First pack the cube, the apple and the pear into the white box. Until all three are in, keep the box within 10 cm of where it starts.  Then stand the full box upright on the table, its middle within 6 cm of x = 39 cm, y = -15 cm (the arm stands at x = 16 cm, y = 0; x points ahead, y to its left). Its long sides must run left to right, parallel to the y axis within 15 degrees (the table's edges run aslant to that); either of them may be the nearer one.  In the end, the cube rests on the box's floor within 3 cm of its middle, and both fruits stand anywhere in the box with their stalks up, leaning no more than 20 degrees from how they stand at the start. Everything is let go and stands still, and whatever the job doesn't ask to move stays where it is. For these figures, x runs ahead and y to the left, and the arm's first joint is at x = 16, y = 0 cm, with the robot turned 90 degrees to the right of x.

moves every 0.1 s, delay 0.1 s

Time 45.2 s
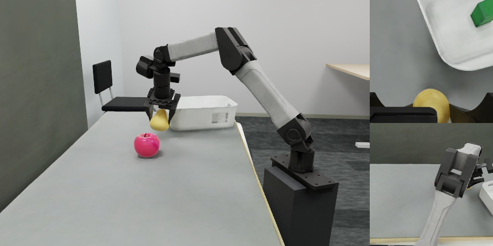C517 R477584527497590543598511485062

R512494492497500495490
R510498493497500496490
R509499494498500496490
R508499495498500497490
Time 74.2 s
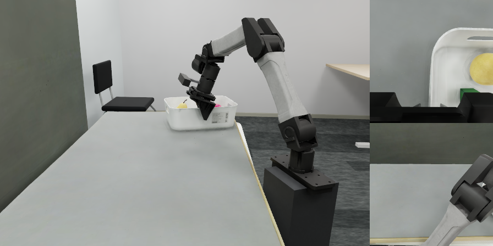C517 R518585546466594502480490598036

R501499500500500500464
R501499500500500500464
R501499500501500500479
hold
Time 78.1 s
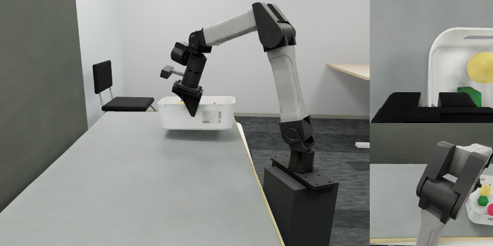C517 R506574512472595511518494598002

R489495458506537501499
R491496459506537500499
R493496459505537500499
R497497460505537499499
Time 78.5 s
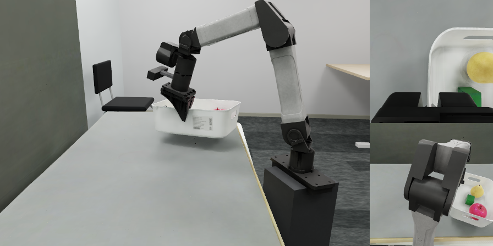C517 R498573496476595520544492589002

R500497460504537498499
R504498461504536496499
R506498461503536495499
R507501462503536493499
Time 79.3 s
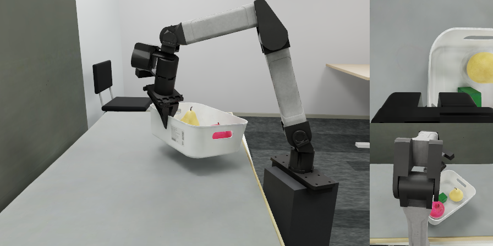C517 R487571468486594531586496550002

R523525484503522488499
R524526495503515488499
R525528501504510488499
R527530503503505487499
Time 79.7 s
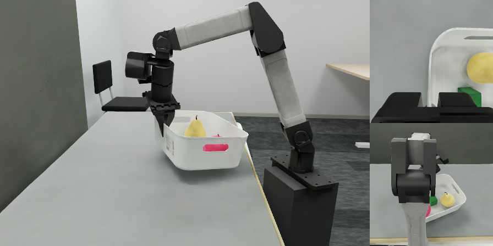C517 R485574462492594532594497533002

R527533502503503487499
R524531502503502488499
R521529502503501489499
R520524502503501490499
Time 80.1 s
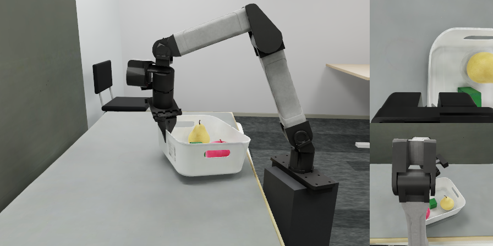C517 R487579462495594533595495530002

R521520502503501490499
R522518502503501490499
R523517501502501489499
R524517501502501489499
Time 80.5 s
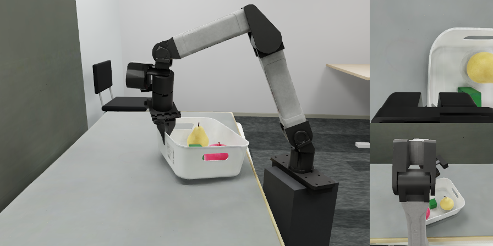C517 R486580463494594533595496530002

R524516501502500489499
R522514501502500489499
R516509500502500492499
R511504500501500494499
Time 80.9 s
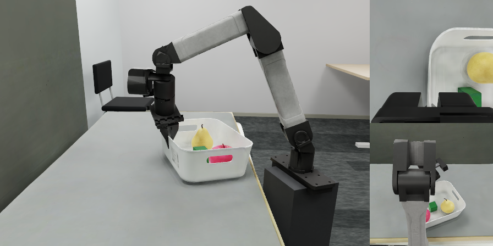C517 R490583463499594535595490530002

R508502499500500496499
R506501500
R505500500
R504499500
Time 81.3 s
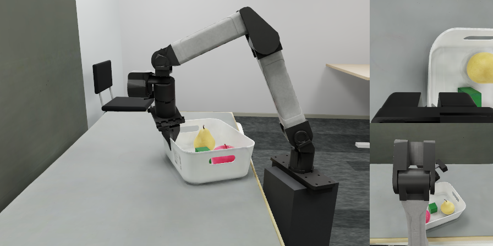C517 R491584463502594535595487529002

R502499500
hold
hold
hold
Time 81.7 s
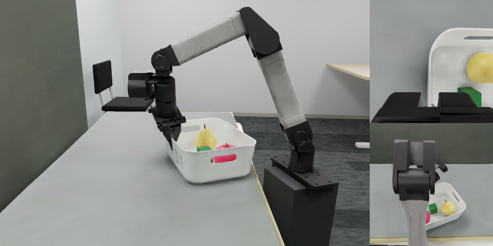C517 R492584463503594535594486529002

R499499500500500501535
R499499500500500501535
R498499500500500501528
R494500499499500503506
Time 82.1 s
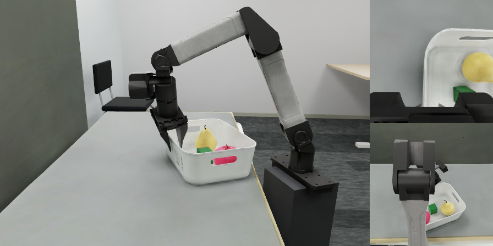C517 R494584463506593536594482529034

R492500498499500504500
R492500498499500504500
R492500498499500504500
R492500498499500504500
R493495497499500504500
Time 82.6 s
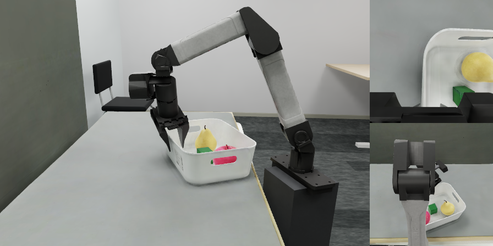C517 R494584463506593536594482529036

R494490495500500504500
R495475490502500504500
R495461485504500504500
R496446482506501505500
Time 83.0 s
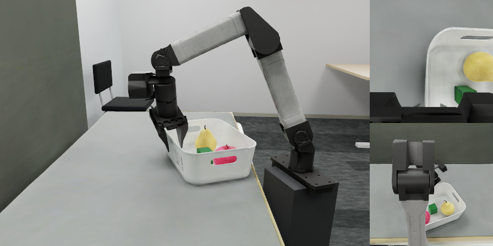C517 R493583462504593537594484531036

R500437483507502505500
R516438481504502504538
R530440480500501504538
R542448478495501504526
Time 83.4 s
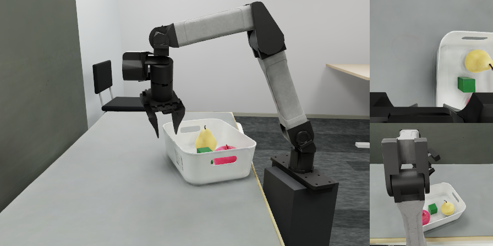C517 R489569454496592540594490533059

R546454477492500504500
R539469481491500502500
R534483484492500499500
R523495489494501497500
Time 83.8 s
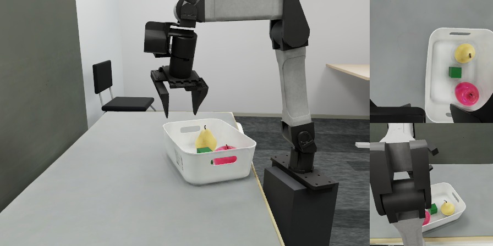C517 R499554448488593536594499535074

R517500492496502496500
R513499495497502496500
R511498496497502497500
R511497497498501497500
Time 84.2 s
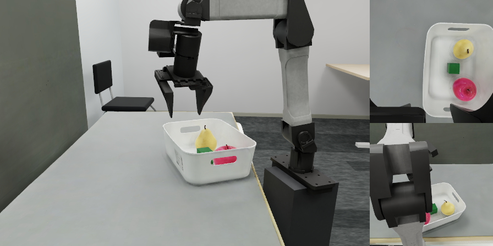C517 R501554447488593534594499535074

R511497497498501497500
R510497498498501498500
R507497498
R504497499
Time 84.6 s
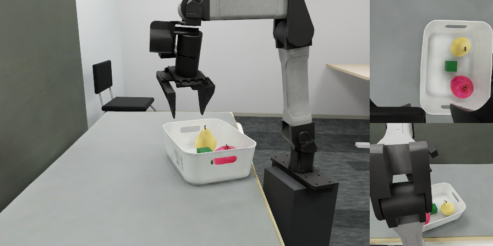C517 R503554446491594532594497535074

R502499500
hold
hold
hold
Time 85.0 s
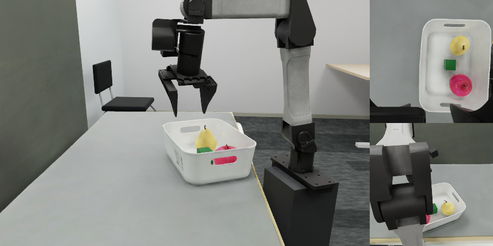C517 R504553446491594532594497534074

hold
hold
hold
hold
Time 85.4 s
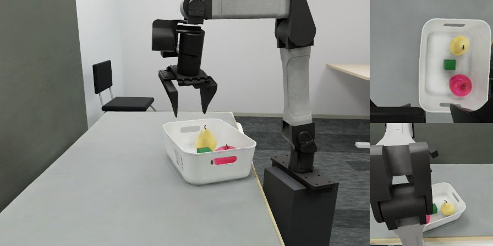C517 R504554446491595532594497534074

hold
hold
hold
hold
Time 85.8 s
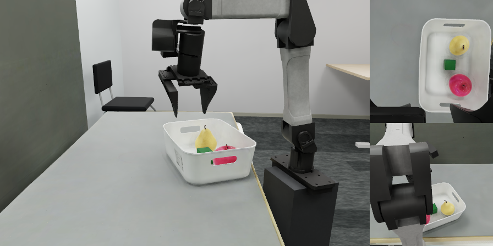C517 R504554446491595532594497534074

hold
hold
hold
hold
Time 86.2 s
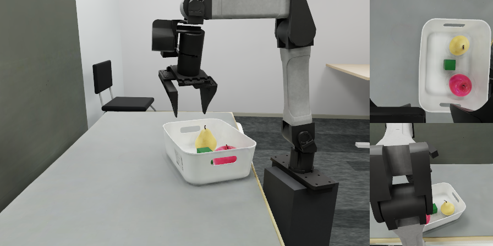C517 R504554446491595532594497534074

done
